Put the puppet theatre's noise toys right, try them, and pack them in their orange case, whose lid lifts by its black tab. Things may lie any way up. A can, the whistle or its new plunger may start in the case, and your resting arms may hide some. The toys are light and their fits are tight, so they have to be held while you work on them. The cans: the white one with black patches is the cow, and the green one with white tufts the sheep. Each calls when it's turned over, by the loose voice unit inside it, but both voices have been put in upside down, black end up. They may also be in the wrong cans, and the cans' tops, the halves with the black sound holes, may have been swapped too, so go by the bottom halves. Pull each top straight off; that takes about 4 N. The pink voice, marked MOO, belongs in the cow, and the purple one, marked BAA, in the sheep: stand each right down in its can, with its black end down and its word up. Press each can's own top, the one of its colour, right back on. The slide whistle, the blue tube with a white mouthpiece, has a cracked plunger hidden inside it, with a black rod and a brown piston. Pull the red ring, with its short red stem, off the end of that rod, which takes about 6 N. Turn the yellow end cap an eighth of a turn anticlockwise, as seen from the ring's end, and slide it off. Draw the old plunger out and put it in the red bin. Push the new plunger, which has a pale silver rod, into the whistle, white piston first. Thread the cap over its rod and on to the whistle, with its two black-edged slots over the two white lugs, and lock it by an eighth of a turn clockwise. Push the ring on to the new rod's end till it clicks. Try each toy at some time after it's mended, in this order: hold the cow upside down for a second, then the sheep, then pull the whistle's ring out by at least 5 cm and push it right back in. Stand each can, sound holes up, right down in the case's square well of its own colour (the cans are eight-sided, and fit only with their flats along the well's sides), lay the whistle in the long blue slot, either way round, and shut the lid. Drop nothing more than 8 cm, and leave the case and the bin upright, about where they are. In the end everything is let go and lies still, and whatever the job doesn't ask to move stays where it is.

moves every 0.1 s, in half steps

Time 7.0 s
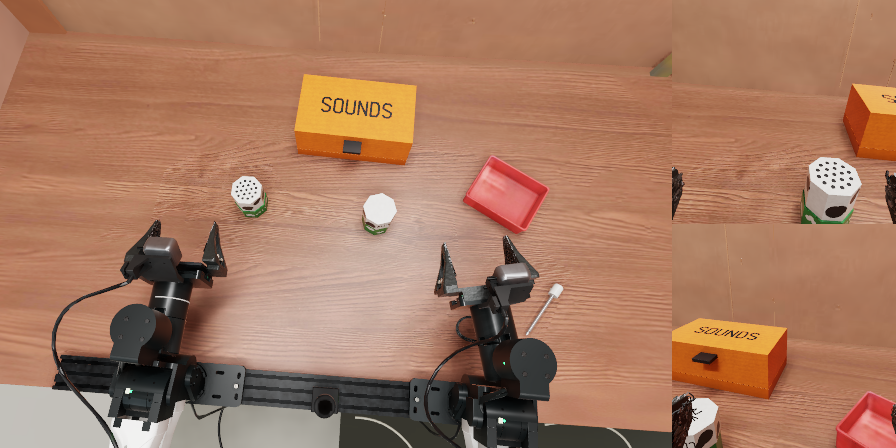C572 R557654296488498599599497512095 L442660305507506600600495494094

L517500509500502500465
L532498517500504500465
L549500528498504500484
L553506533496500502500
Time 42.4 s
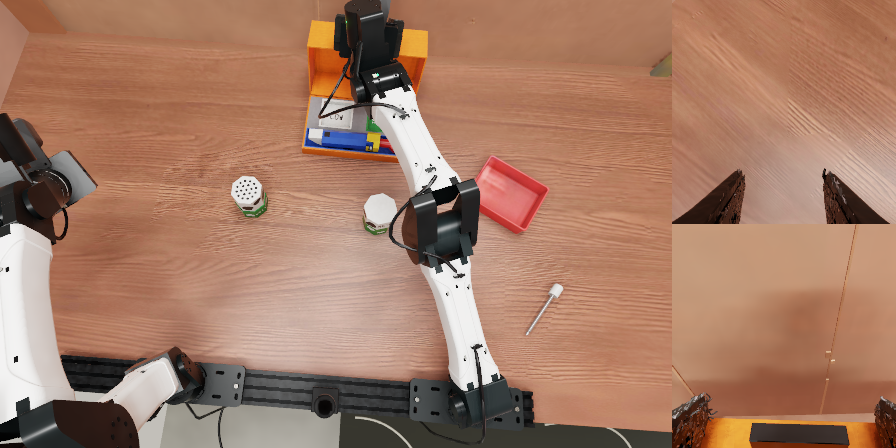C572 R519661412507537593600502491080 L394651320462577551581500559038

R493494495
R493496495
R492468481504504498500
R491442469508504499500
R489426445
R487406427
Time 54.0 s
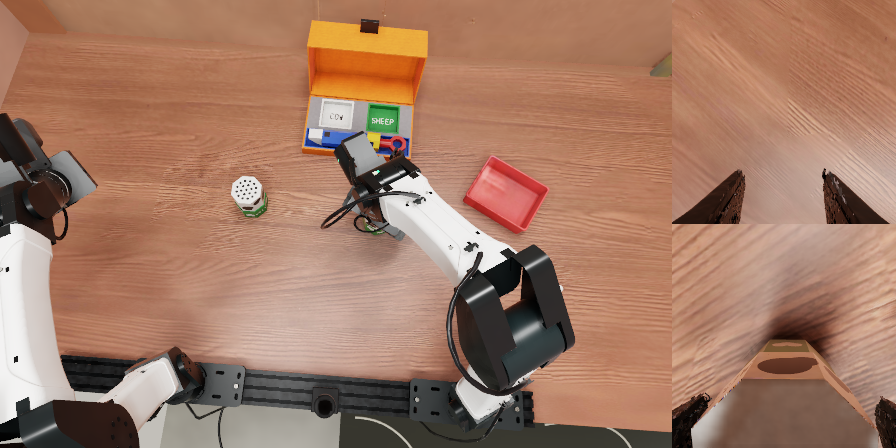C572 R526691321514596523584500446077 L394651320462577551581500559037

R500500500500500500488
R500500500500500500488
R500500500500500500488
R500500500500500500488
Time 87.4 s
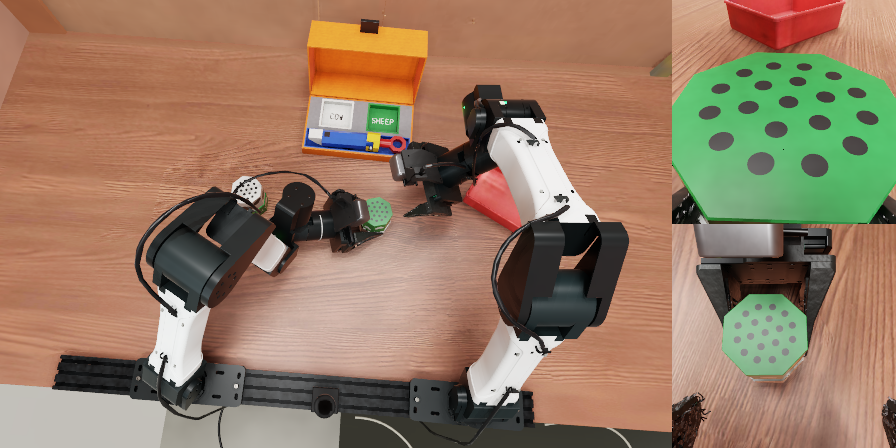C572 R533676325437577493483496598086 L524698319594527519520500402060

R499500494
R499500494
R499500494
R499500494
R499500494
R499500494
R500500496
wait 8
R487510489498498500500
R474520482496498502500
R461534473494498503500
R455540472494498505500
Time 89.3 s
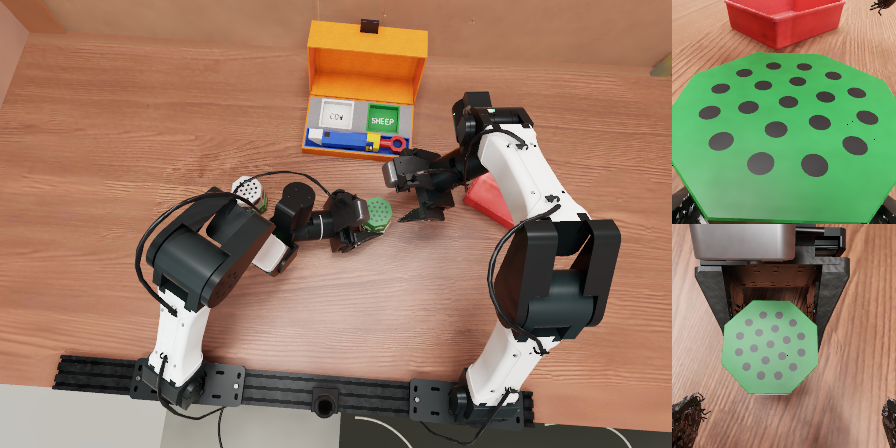C572 R530680323437577491481496598086 L524698319594527519520500402060

R456538476494500505500
R458536480494502505500
R460546481490502503500
R464558479484502501500
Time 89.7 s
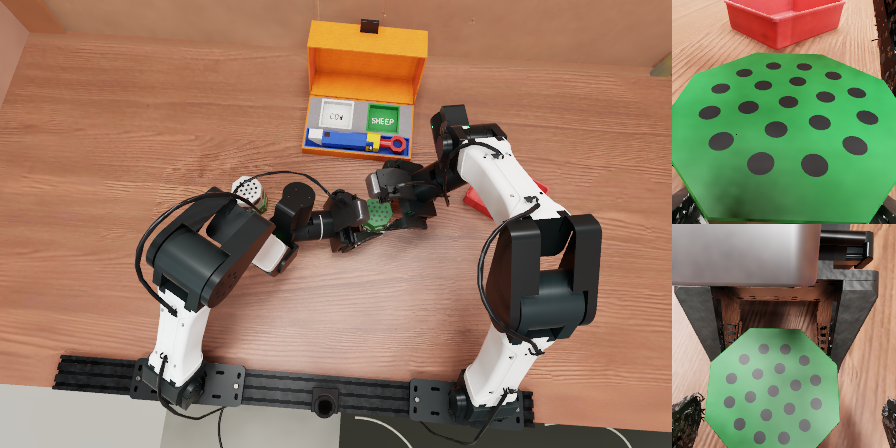C572 R523687321437577491480496598086 L524698319594527519520500402060

R476548482486502501500
R486540483486504501500
R495518486490504503500
R493500491496502502500
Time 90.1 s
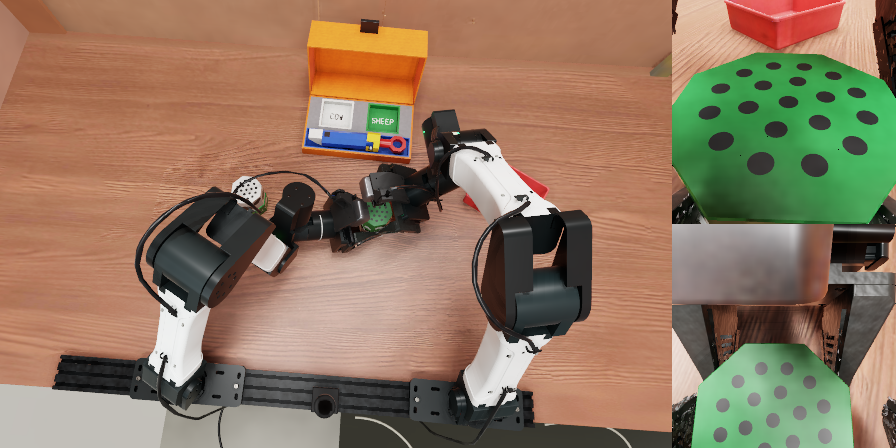C572 R522689320437577490481498598086 L524698319594527519520500402060

R493500493
R495500492
R495502492
R493502493
R495500492
R495502492
R495502492
R495502492
R493502493
R493502493
R495500492
R495500492
R495500492
R495500492498500502494
R495500494498500502494
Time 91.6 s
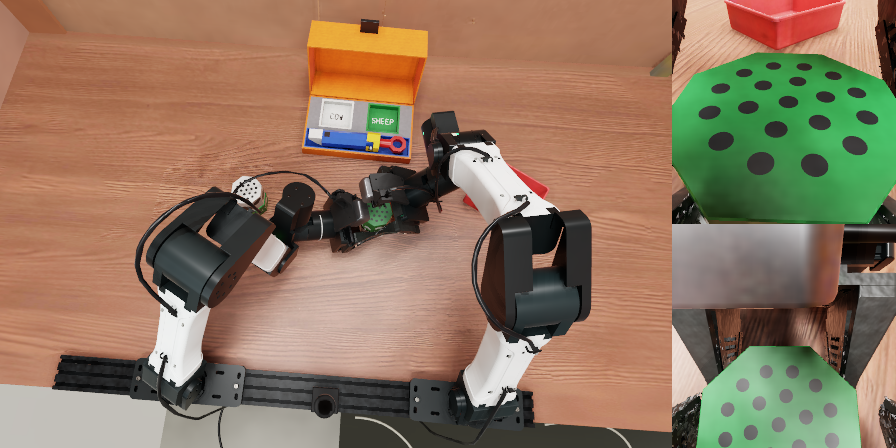C572 R521690320437577489482499598082 L524698319594527519520500402060

R496498496500500502488
R498498498500500502488
R498498500500500502488
R498498500500500502488
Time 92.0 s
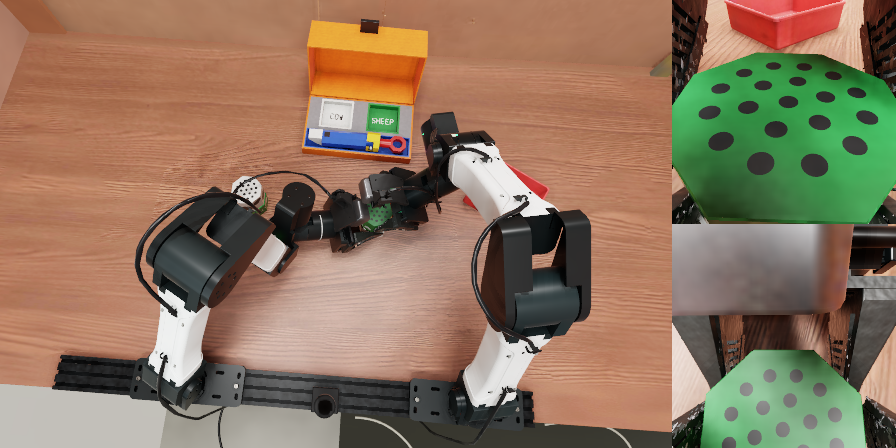C572 R521690319436576488482499598064 L524698319594527519520500402060

R498498500500500502488
R500498500502500500488
R500498504502500500488
R500498504502500500488
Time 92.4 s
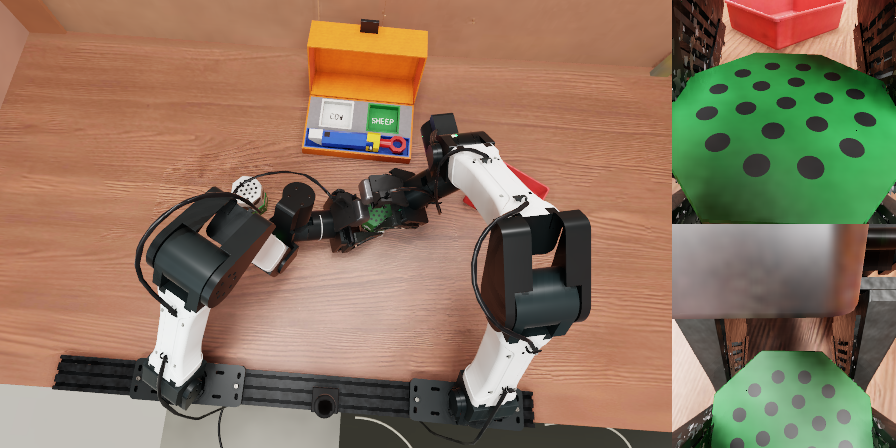C572 R521690319436576488482500598056 L524698319594527519520500402060

R500498504502500500494
R501498506502500500494
R493478509505500506494 L496510498498500500500
R487460513507500511504 L493520495494498503500
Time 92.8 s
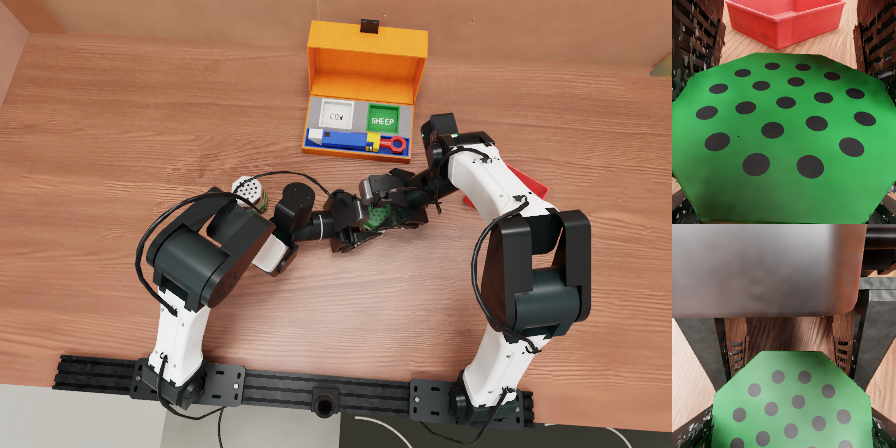C572 R521690319436576488482500598056 L524698319594527519520500402060

R483450516509500515500 L491528493492498505500
R480442520512500517500 L489536493489496509500
R480444520512500517500 L491534493491496507500
R480444520512500517500 L492532495491498507500
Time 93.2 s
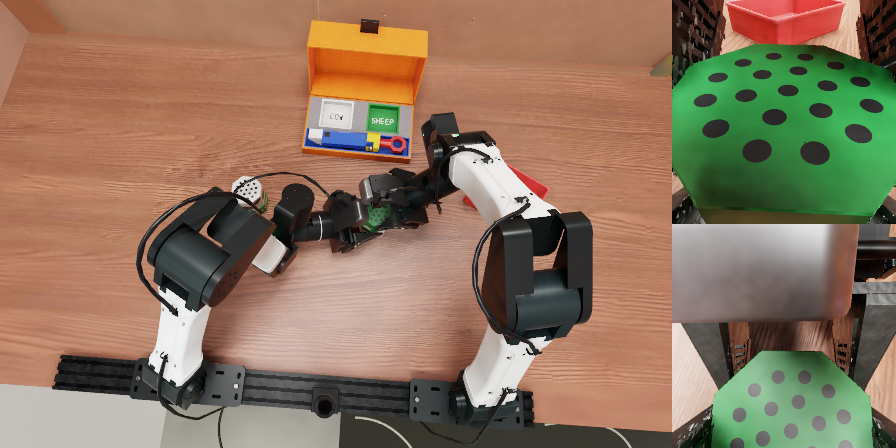C572 R521688318435575488482500598056 L524698319594526519520500402060

R484458520511500515500 L492532495491498507500
R487476517509500511500 L492532495491498507500
R491486515507500507500 L491532493491498507500
R493488515507500505500 L491532493491498507500
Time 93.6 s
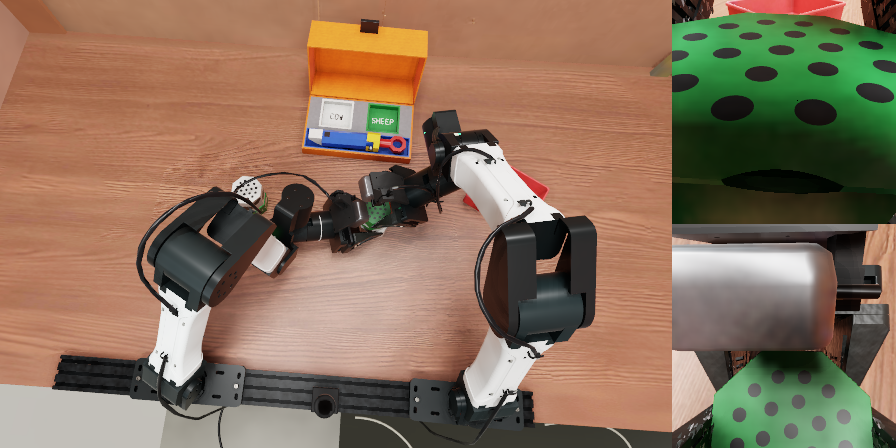C572 R520686319433573489482498598056 L524698319594526519520500402060

R493488515507500505500 L492532495491498507500
R493488515507500505500 L492532495491498507500
R493488515507500505500 L492532495491498507500
R493488515507500505500 L491532493491498507500
R493488515507500505500 L491532493491498507500
R493488513507500505500 L492532495491498507500
R495488512507500505500 L492532495491498507500
R495488512507500505500 L491532493491498507500
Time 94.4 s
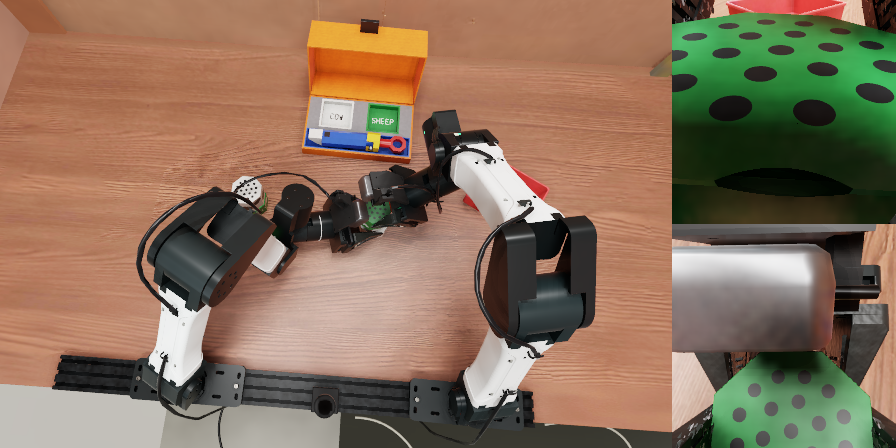C572 R520686319433573489482498598056 L524698319594526520520500402060

R495488512507500505500 L491532493491498507500
R495488512507500505500 L492532495491498507500
R495488512507500505500 L492532495491498507500
R495488512507498505500 L491532493491498507500
R495488512507498505500 L491532493491498507500
R495488512507498505500 L491532493491498507500
R495488512507498505500 L492530495491498507500
R495488512507498505500 L500508504498500502500
R493488511506498503500 L509484513506500497500
R493488511506498503500 L507486511504500498530
R495490508 L507488509504500498530
R503502492 L509478511505502493517
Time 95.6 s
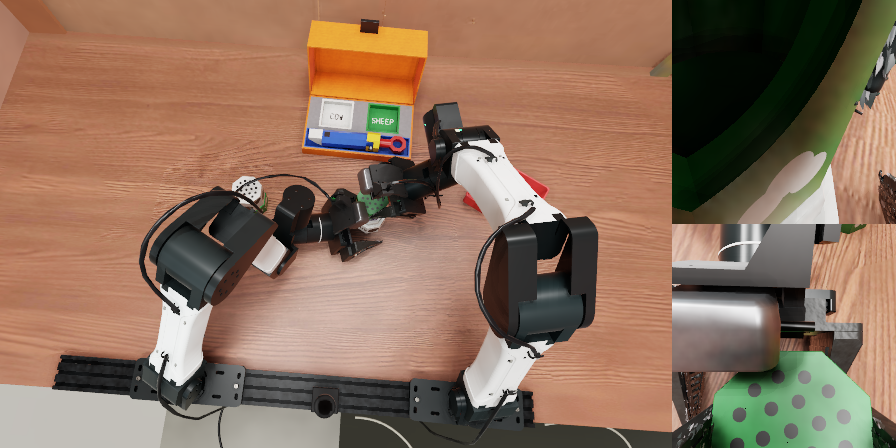C572 R518683323431572494482491598056 L523701319593530520521499402088

R504508482490500497500 L511470513507502493500
R504508482490502497500 L511470513507502493500
R504508482490502497500 L511468513507502491500
R504508482488502497500 L479460510505500493500
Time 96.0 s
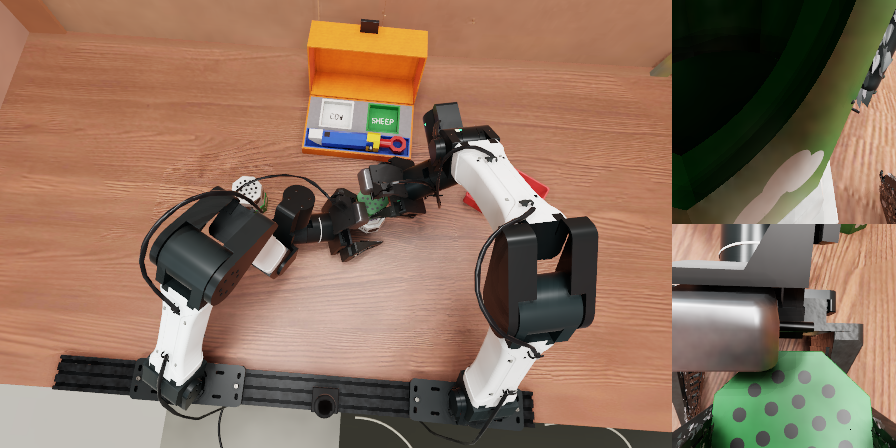C572 R518683323431572494481490598056 L523701319593530520521499402089

R504508482488502497500 L446450505504498498500
R504508482490502497500 L424426499502492498500
R510516481489502491500 L416398501502490498500
R514522479489502489500 L415380510496474502500
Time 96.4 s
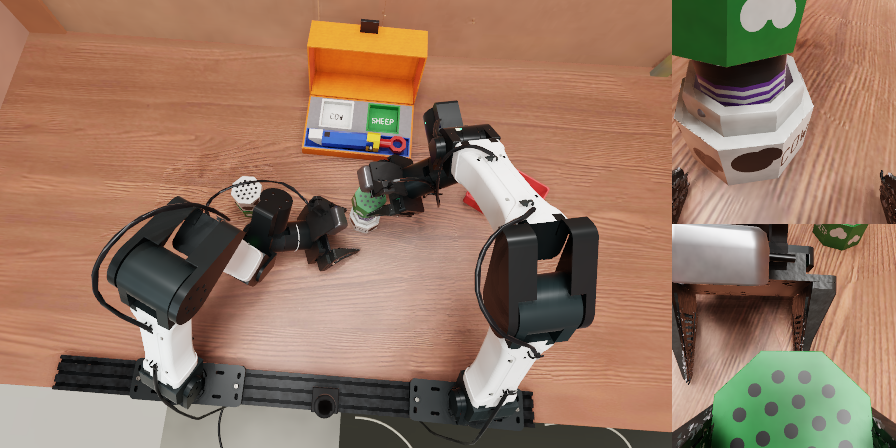C572 R517681323428569494482489598056 L509700314588541522528491404089

R516522478489502487500 L416364522499460506500
R516524478487502487500 L417350541505450510500
R516524478487502487500 L415348558509444511500
R520500472484502483500 L407356558507440515500
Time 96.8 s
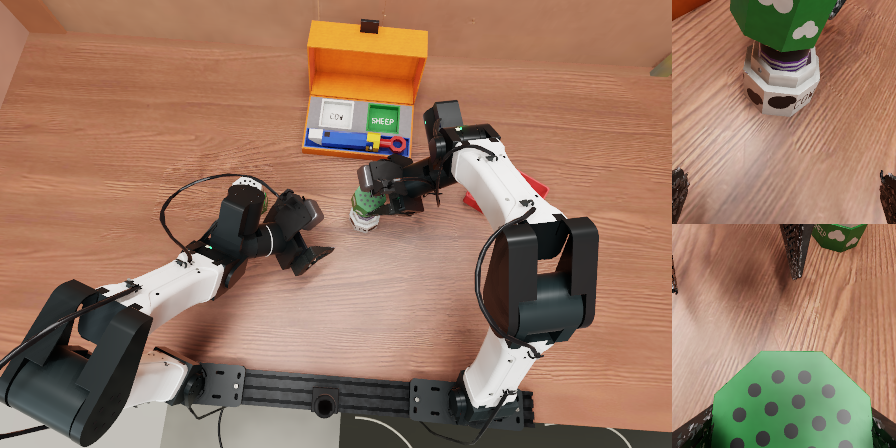C572 R517681323427568494482489598056 L494688310575558533549486414089

R525478466482502480500 L405356559508438519500
R529462465484502475500 L399350559510436523500
R532460471488502473500 L391346558510434527500
R519468460490496475500 L400356555514442523500
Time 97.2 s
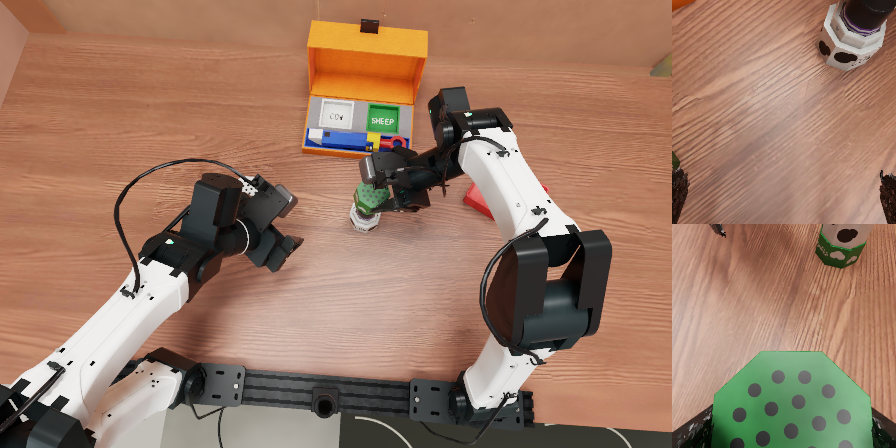C572 R517671321429570492481493598056 L477678310549577541572491431089

R503480447490492477500 L414368554518448519500
R473504418492482477500 L446392549523464506500
R449520398494474476500 L470408545526476498500
R449568382490474475500 L490432527521486492500
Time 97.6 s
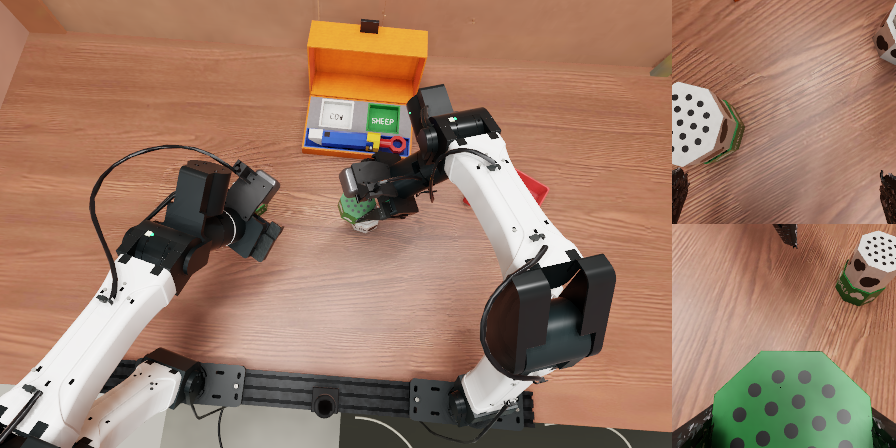C572 R508665312431571487469487594056 L469673313534582546581499441089

R463614383486478473500 L501446514515492491500
R486660389475484470500 L503446514515492491500
R499682394471488466500 L503446516517492488500
R514666414473494466500 L504444518517492488500
